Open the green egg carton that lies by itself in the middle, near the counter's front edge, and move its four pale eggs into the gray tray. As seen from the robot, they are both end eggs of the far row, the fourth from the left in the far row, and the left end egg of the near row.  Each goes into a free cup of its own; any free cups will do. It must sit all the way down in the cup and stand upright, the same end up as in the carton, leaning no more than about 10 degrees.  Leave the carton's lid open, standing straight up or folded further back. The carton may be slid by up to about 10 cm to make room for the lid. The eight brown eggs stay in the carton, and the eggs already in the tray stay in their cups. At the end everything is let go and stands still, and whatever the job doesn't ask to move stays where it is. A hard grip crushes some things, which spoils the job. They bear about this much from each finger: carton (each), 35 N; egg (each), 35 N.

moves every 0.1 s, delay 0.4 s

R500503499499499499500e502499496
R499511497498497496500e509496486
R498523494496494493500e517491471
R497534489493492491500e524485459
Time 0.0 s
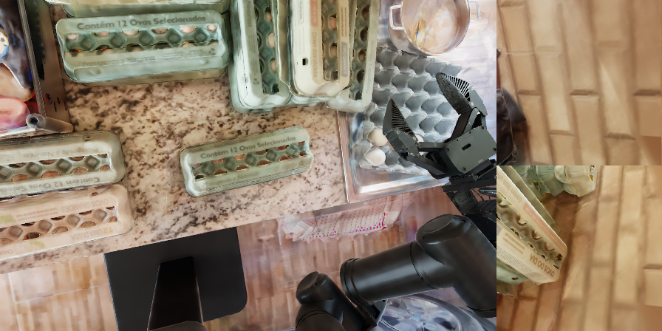C603 R588605282456527586589499546095e569631177 L393604283516525595598501483095e414633167

R496540484492490490500e530477452
R493543479492489492500e533468449
R493544475491489495500e534460450
R492541473491490497500e534454455
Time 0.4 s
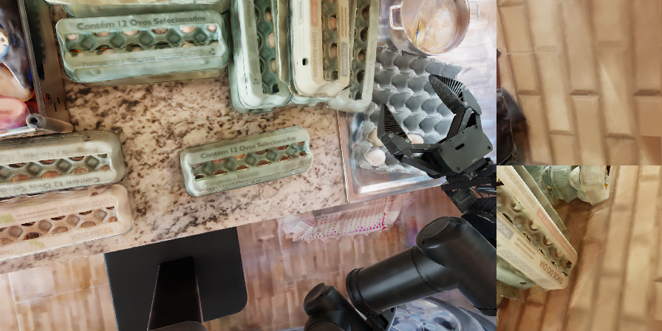C603 R587610281453532582585493552095e574628170 L393604283516525595598501483095e414633167

R494536473492492500500e531452463
R495531474493495502500e526453471
R498525478493497503500e522458479
R499519482494498503500e516467487
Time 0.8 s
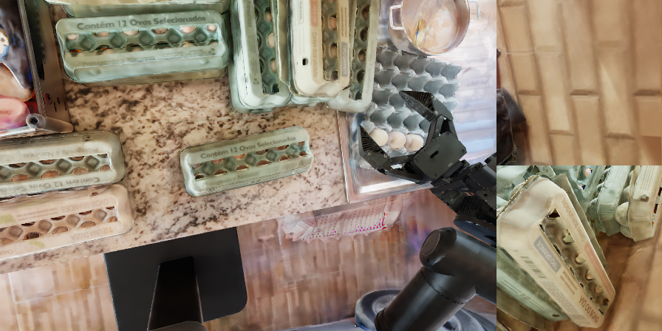C603 R584624273445542572576490565095e587615152 L393604283516525595598501483095e414633167

R501513489496500501500e509480493
R500507494e504491496
R499502498
hold
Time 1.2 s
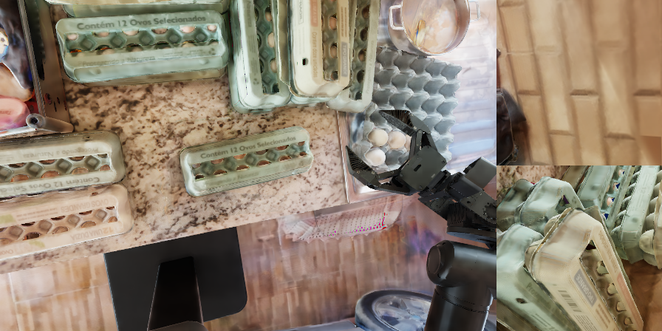C603 R582633265438545565571497570095e597599141 L393604283516525595598501483095e414633167

hold
hold
R499500500500498500500e503498502
R500503500500495498500e510492506
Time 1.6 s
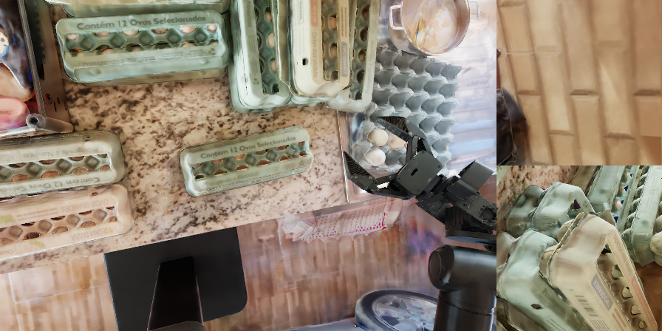C603 R582635263439546564572499570095e600594140 L393604283516525595598501483095e414633167

R502508499499491495500e519483512
R501511497498486494500e527474521
R500515496497481492500e532468530
R500519495496478491500e533465539
R498521493495476490500e531463546
R497523491494475490500e526464553
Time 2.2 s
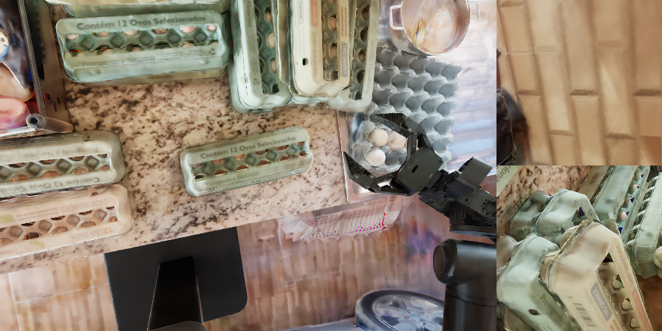C603 R582636263434549558564496576095e604590144 L393604283516525595598501483095e414633167

R496523489494473491500e520468558
R495523488494473492500e514474561
R495523488494474493500e507480559
R494521488495476494500e502486554
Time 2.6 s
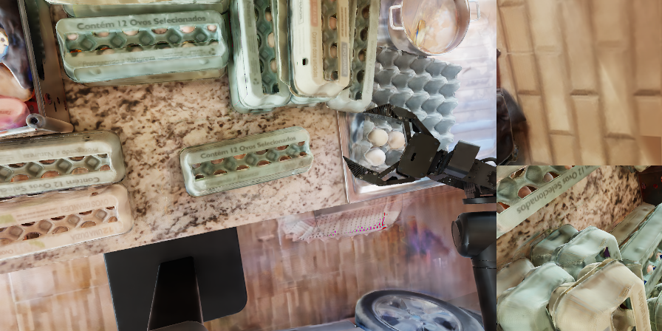C603 R581642261427559534536492593095e616576160 L393604283516525595598501483095e414633167

R495517489496480495500e498490545
R496513491496485496500e497494534
R498509493497491498500e497498521
R500505496499496499500e499500509
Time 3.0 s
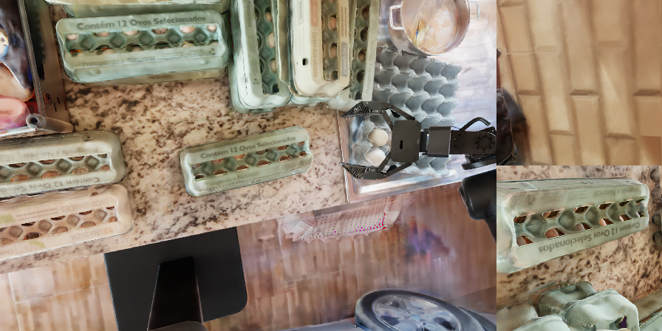C603 R579650257426568502498495600095e620567182 L393604283516525595598501483095e414633167

R502502498
hold
hold
hold
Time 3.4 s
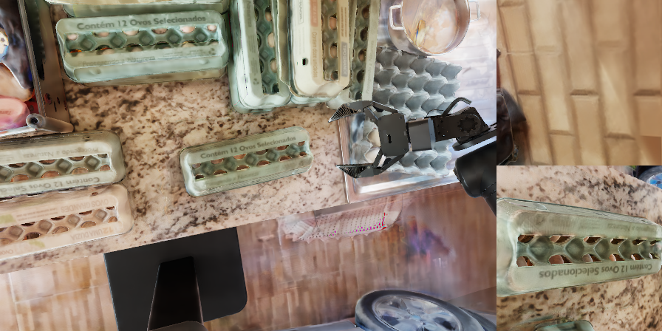C603 R577655254430570486480499598095e619564195 L393604283516525595598501483095e414633167

hold
R496503500
R491507499
R487508497
R487508497
R488507498
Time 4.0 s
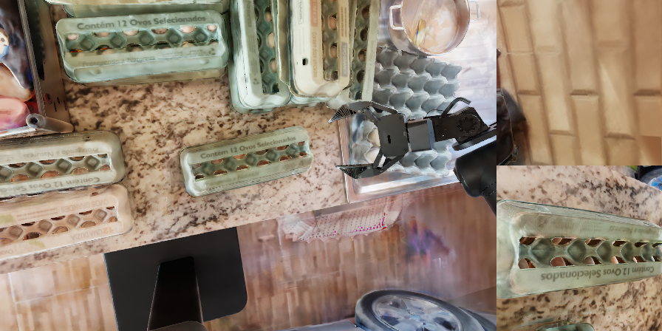C603 R577655254431571486480499598095e619564195 L393604283516525595598501483095e414633167

R491505498
R492504497
R491505498
R491505498
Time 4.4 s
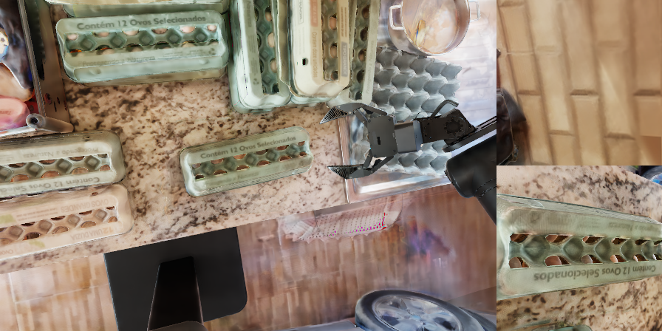C603 R573658253431571487480499598095e619564196 L393604283516525595598501483095e414633167

R492504497
R493504497
R493503498
R494503498
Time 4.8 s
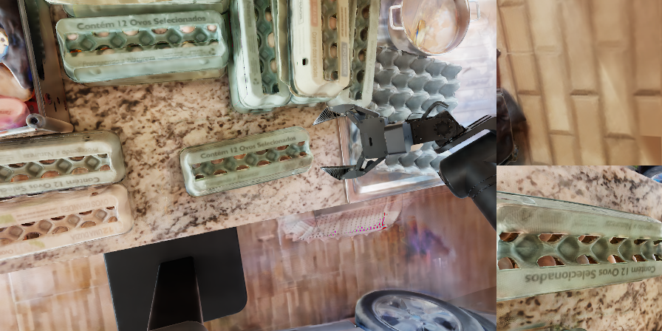C603 R570660253431571487480499598095e619564196 L393604283516525595598501483095e414633167

R494503499
R494503498
R494503498
R495503498
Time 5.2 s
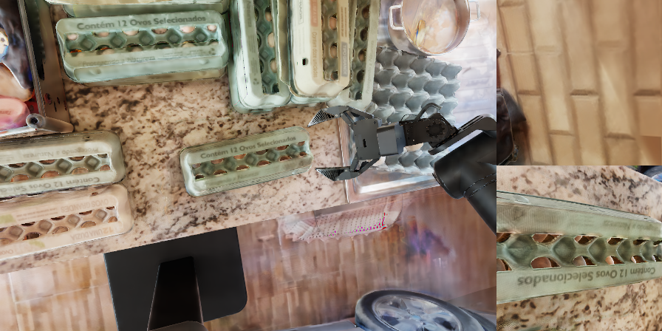C603 R568661252431571486480499598095e618565196 L393604283516525595598501483095e414633167

R495503498
R495503498
R494502499
R495503498
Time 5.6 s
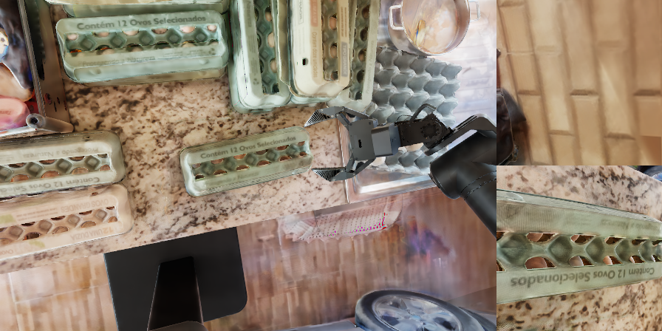C603 R566662252431571486480499598095e618565197 L393604283516525595598501483095e414633167

R495503498
R495503498
R495502499
R497501499
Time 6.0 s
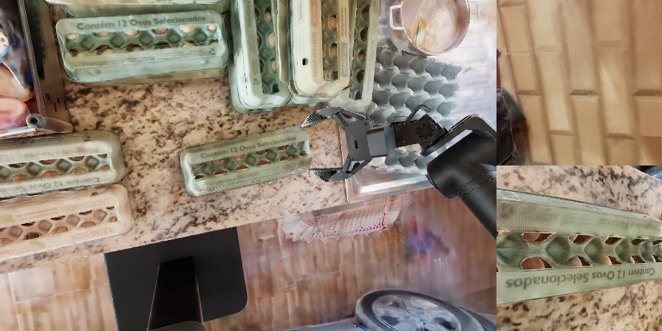C603 R565663251431571486480499598095e618565197 L393604283516525595598501483095e414633167

R498500499
R498500499
hold
hold
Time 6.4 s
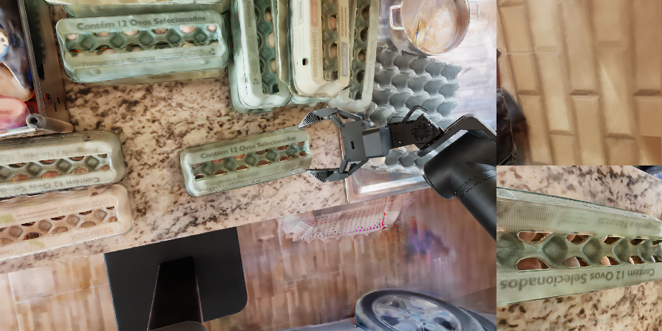C603 R563664251431571486480499598095e618565198 L393604283516525595598501483095e414633167

hold
R500500500500500500492
R500500500500500500492
R500500500500500500486
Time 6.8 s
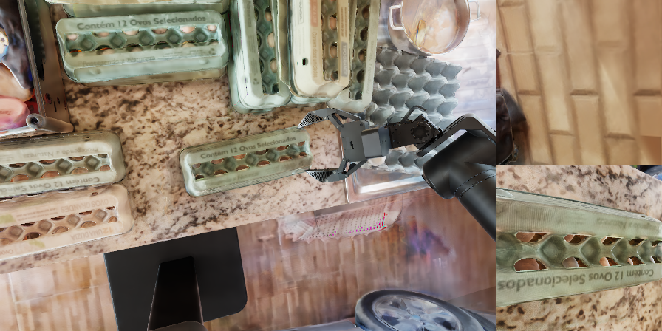C603 R563664251431571486479499598095e618565198 L393604283516525595598501483095e414633167

R500500500500500500489
R500500500500500500492
R500501500500500500492
R500500494499503500490
R500500488498506500490
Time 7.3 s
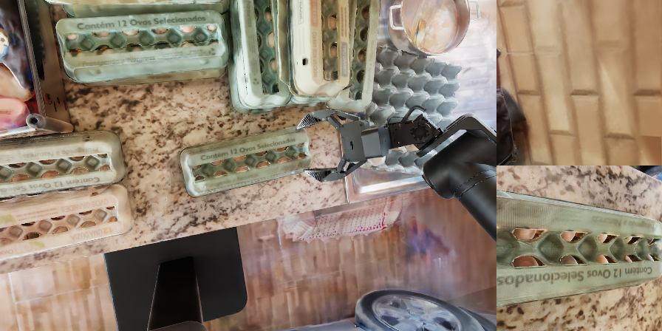C603 R563664251431571486479499598091e618565198 L393604283516525595598501483095e414633167

R501499485498507500490
R502499485498506500490
R502499490499504500490
R502500491499503500490
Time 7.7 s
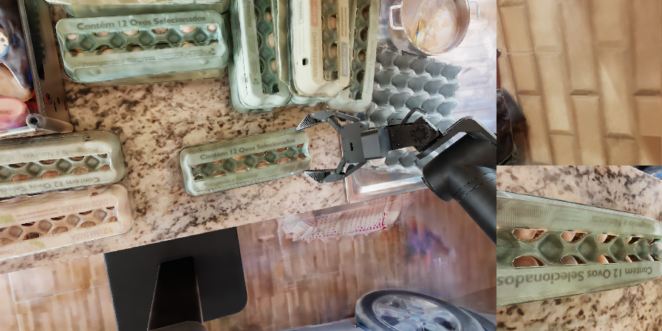C603 R563664250430571487482500598091e619565195 L393604283516525595598501483095e414633167

R502500490498504500490
R501500489498505500490
R501500490499504500490
R502500491499504500490
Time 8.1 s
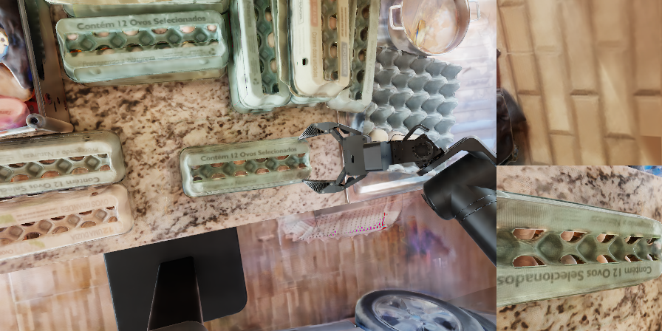C603 R563663245430570491490502599090e620564187 L393604283516525595598501483095e414633167

R502500491498503499490
R502500492499503499490
R501500494
R501500494498502500490
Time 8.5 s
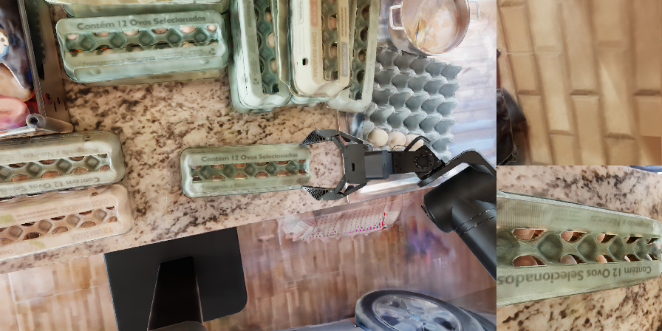C603 R563663242429570494495503600090e621564181 L393604283516525595598501483095e414633167

R501499495496502500490
R501498494496502501490
R501499494496502501490
R501499494496503500490
